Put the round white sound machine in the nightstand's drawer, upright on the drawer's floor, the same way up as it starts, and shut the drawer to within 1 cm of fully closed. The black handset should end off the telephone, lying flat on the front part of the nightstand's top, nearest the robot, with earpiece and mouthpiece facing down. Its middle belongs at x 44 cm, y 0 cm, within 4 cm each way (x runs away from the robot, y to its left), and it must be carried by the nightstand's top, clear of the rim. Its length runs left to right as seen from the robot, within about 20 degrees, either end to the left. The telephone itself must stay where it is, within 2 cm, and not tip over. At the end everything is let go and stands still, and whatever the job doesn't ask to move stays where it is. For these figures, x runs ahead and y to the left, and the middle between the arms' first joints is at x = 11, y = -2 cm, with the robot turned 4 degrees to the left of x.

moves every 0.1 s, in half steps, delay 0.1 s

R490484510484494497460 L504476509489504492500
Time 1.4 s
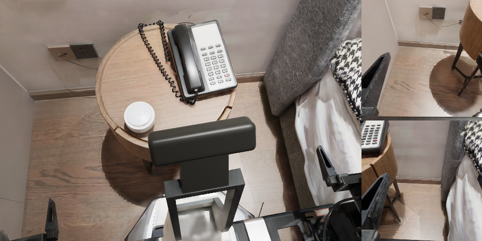C568 R586646294485517597599501515101 L420653263479526594598503521101

R480470521468486496460 L509454520477508482500
R472464533462484495460 L510440534469510478500
R465468538463480493460 L513444541467512480500
R464476542461484491460 L515452550467512482500
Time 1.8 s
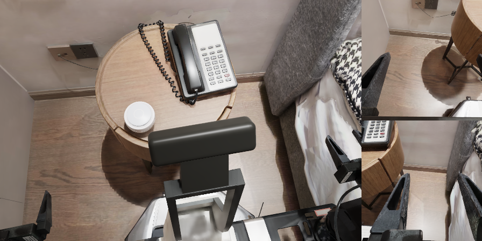C568 R583640298479535591598501522047 L421645267487541590598494517101

R453478544461480493461 L520456559468514484500
R476490532475490493477 L515476539479510490500
R474496532479490492495 L517482542479508492500
R469500535473488491500 L520482548473510491500
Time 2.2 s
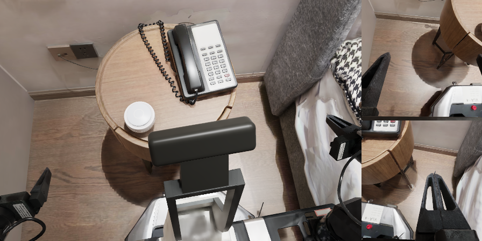C568 R576637305473555579595502531000 L425637276498558582599488511101

R465496534477486494500 L509482550479502494500
R466506532477488492500 L515492550476502496500
R457508533475488489500 L531496554472508495500
R457506533477486490500 L534494557476510496500
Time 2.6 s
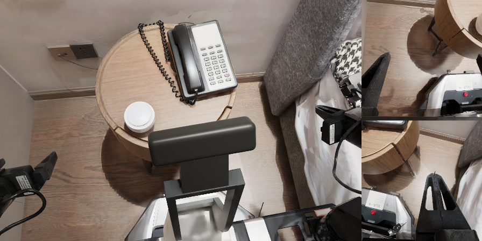C568 R571636312471567568593502538000 L428634285503570571598485510101

R454516530477486490500 L535504553476508498500
R454520530477486490500 L541508554476508500500
R450520530477486490500 L544508559476508500500
R448528529476486487500 L551518554475508502500
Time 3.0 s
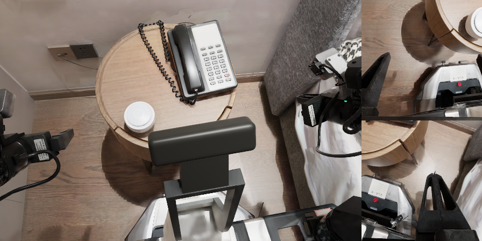C568 R562638318471578555589502545000 L435634296507580559599485507101

R444530526476486486500 L554522550477506502500
R445532524478486486500 L555524547477508502500
R443536520478486488500 L556528541479508504500
R442542516478486486500 L558532539480508507500
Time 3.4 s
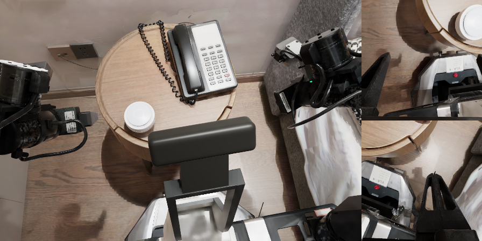C568 R552643323474588540585501553000 L445638306508588546599488505101

R443544514478486486500 L561534533480508507500
R441548510478484486500 L560538529480508507500
R442550506481484484500 L563540524480508507500
R442552504481486484500 L561542521482508507500
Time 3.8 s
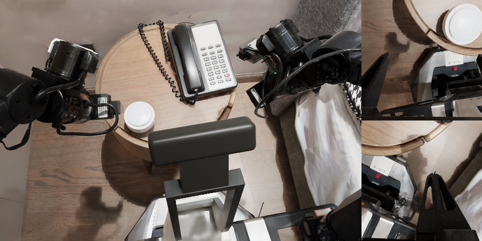C568 R541651326479594526580501561000 L456644312506594534600493502101

R443556498481486484500 L560544517484508507500
R444560494482484485500 L557544510486506510500
R445562490483484483500 L560544507486508510500
R465540492488490488500 L540530503491506506500
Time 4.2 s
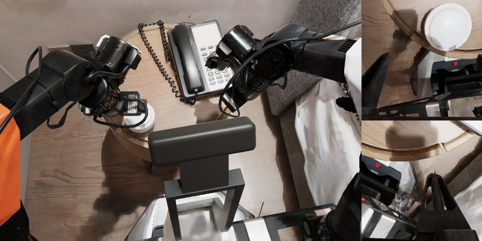C568 R531661325488598513573500568000 L467652316502597524600498497101

R468540488490490490500 L521530506
R470542484488490488500 L509530506
R466544486490490490500 L507528507
R472544485490490490500 L505526505
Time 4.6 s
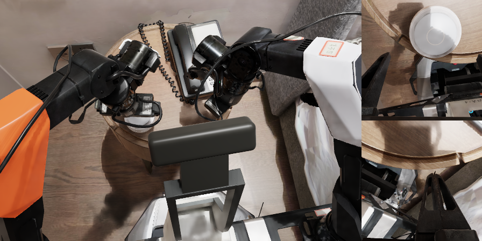C568 R524668324494600505568500573000 L472658317501598522600500495101

R478534488492492490500 L503524505
R487518494495496495500 L502516502
R494518497 L500508500
R501522496
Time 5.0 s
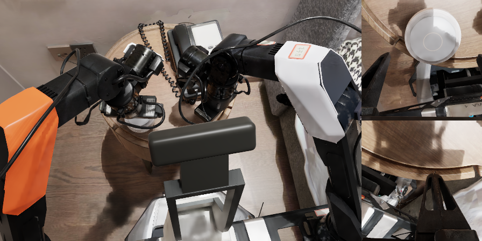C568 R521674322500600500565500576000 L473661318501598522600500495101

R501522496
R502520498
R500520500
R500520498
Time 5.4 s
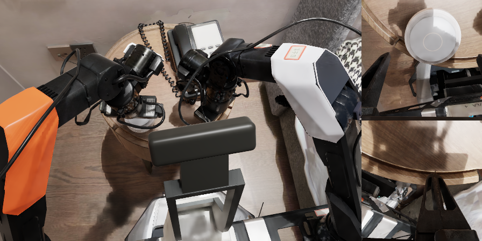C568 R520676322499600501565500576000 L473661318501598522600500495101

R500520498
R503514496
R502510498
R500506498
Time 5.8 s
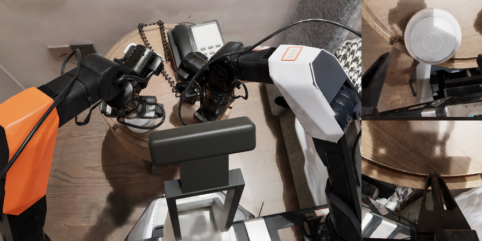C568 R520678321499600501565500576000 L473661318501598522600500495101

R500504500
R500504500
R500506498
R502504500
R502502500
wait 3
R502510500 L499518504
R502520502 L499536508
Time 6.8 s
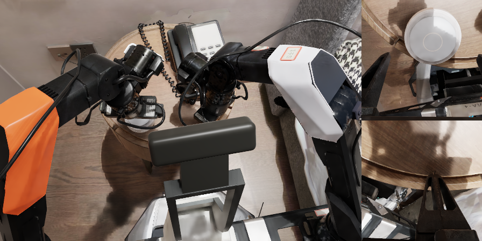C568 R520679322499600501565500576000 L473662318501598522600500495101

R502518500 L496548509
R502512498 L498550510
R502506488 L498546510
R503502482 L499542508
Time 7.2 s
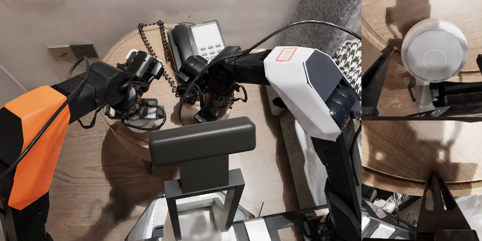C568 R521682322500600501565500576000 L473670320501597522600500496101

R507500471 L499528504
R507502463 L500516500
R510506445 L502506500498500498460
R520512426 L500500500498500498460
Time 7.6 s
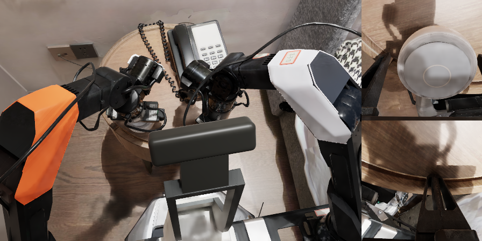C568 R521682319497600503566499575000 L473675321500598522600501496094

R526512411495496495500 L500500502500500500472
R527510405493496493500 L500500500500500500481
R528506412493496493500 L500500500500500500481
R528504416495496493500 L500490500500500500481
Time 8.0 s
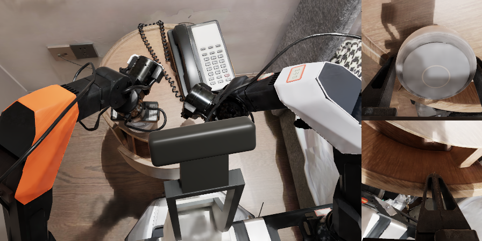C568 R523683305496600503567500574000 L473675321501598521600500496079

R528504416497496495500 L500482500
R525502417495496495500 L500478502
R523502427495496495500 L504456491
R521502439497496495500 L508434479
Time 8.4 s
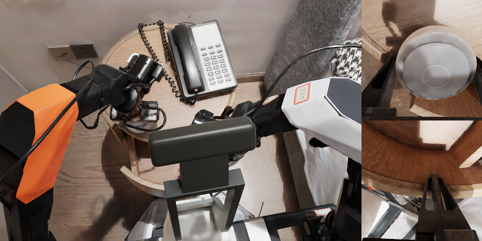C568 R526684292497600502567500574000 L473674320500598519600501496079

R517502462497496495500 L509444485
R515502472497496495500 L507470497505502497490
R513502476 L502490500
R511488486 L500496500
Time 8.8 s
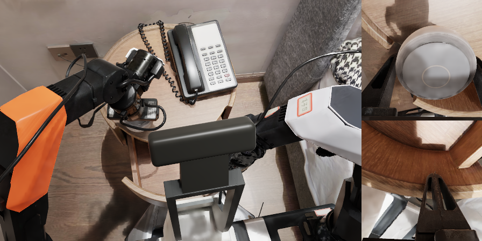C568 R527684286497600502566500575000 L473666318501598520600500496079

R509472497
R503454517502504498500 L500496500
R496442534508510503500
R490434545513514508500 L500496500
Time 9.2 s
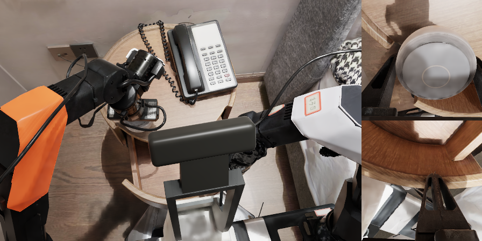C568 R529679286500600502566499575000 L473667318501598520600500496079

R492454533511510508500
R494464542511510508540
R498466557513514506540
R495462570515518507540
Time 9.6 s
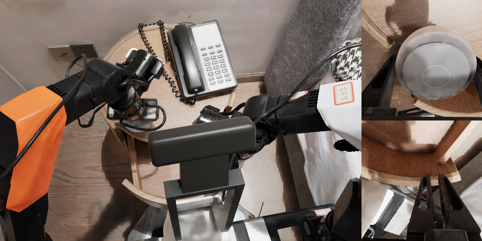C568 R527670295495599509572497569021 L473666318501598520600500496079

R498474546509510506540
R497474548509510506528
R497470560513514506512
R495466572517516509500
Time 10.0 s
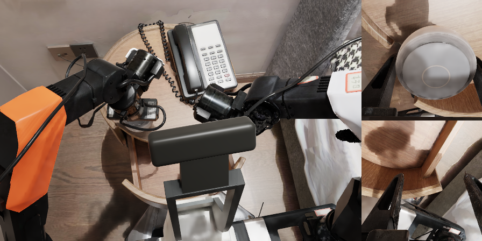C568 R527665305493598517578495563070 L473666318501598521600500496079

R497476548509510506500
R493480550509510506500
R487478563513514506500
R484476574517516507500
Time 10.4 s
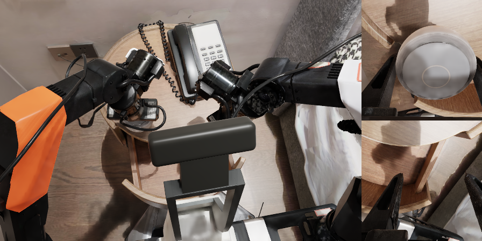C568 R525660316490596526583494556071 L473666318501598521600500496079

R489486549509512504500
R481488547511512506500
R473488560515514509500
R467490569517518509500
